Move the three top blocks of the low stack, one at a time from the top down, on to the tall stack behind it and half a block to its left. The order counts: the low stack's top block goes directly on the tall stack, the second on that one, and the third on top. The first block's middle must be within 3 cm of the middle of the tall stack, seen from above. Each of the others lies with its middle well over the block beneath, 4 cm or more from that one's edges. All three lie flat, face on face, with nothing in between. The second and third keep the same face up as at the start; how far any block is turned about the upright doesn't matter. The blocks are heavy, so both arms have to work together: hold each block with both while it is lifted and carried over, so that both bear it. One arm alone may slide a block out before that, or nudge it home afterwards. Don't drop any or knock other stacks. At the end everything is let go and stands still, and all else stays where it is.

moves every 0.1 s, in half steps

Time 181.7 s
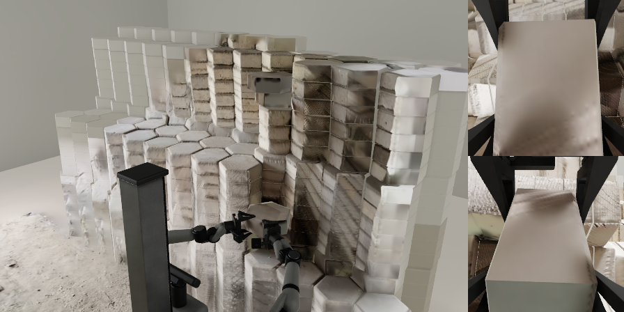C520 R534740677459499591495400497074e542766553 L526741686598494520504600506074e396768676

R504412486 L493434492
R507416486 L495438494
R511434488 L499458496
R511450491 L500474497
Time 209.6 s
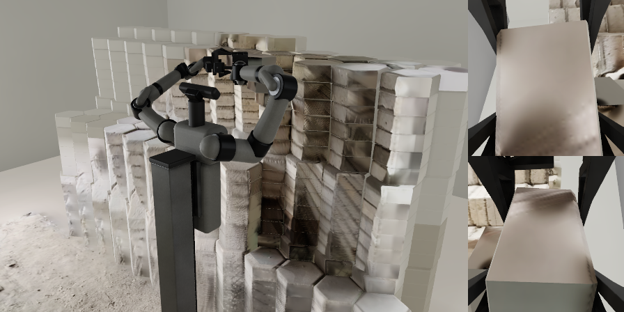C520 R508568730500502600500400502074e542570605 L503568741597497476505600508076e400613709

R510474497507500489490 L505498515489498499490 B518504500
R510474497507500489490 L505496515489498499490 B518504500
R511476498507502489490 L505496515489498499490 B518505500
R511476498507502489490 L505496515489498499490 B518505500
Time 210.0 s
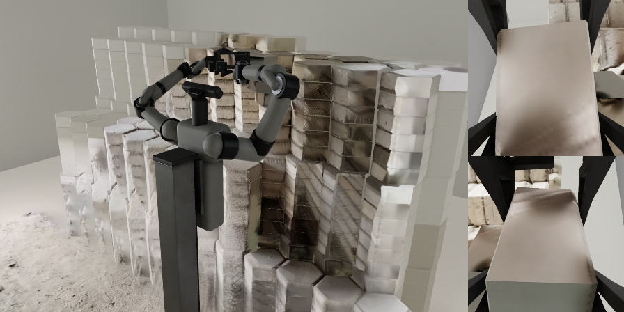C520 R510568734500502600500400502074e545570609 L506568745597497476505600508076e403613713

R511474498507502489490 L505496515489498499490 B519505500
R510474497507502489490 L505498515489498499490 B519505500
R510474497507502489490 L505498515489498499490 B519505500
R510474497507502489490 L505496515489498499490 B518504500
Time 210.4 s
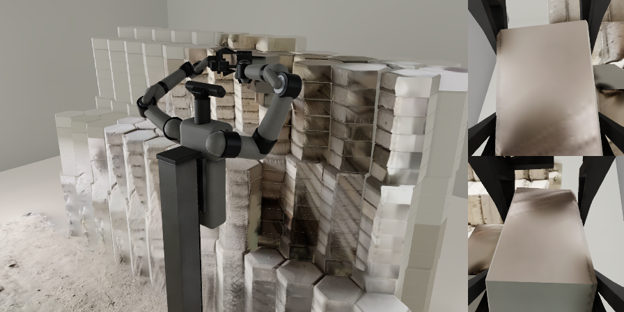C520 R513568739500502600500400502074e547570614 L508568750597497476505600508076e405613718

R509476498507500489490 L505496515489498499490 B518504500
R510474497507500489490 L505496515489498499490 B518504500
R511474498507502489490 L505496515489498499490 B518505500
R511476498507502489490 L505496515489498499490 B518505500
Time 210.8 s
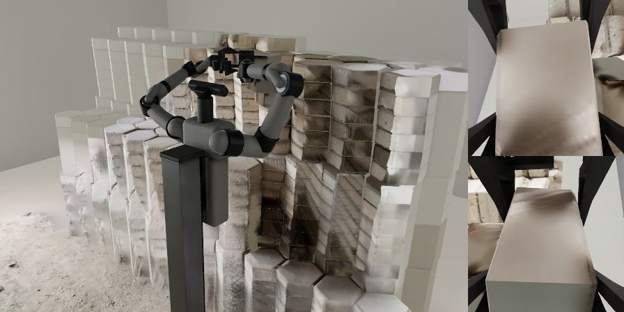C520 R515568743500502600500400502074e549570618 L510568754597497476505600508076e408613722

R511474498507502489490 L505498515489498499490 B518505500
R510474497507502489490 L505498515489498499490 B518505500
R510474497507502489490 L505496515489498499490 B518505500
R511476498507502489490 L505496515489498499490 B518505500
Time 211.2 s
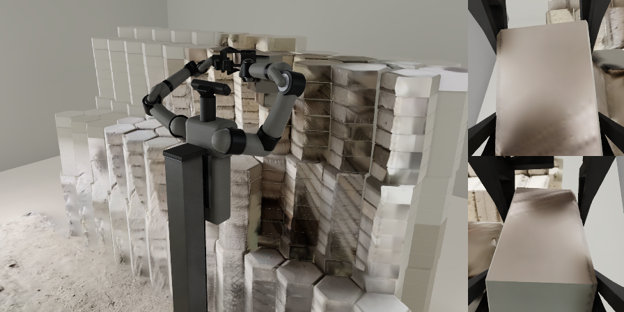C520 R517568748500502600500400502074e552570622 L513568759597497476505600508076e410613727

R510474497507502489490 L505496515489498499490 B518504500
R510474497507500489490 L505498515489498499490 B513503500
R510474497507502489490 L505496515489498499490 B509502500
R511476498507502489490 L505496515489498499490
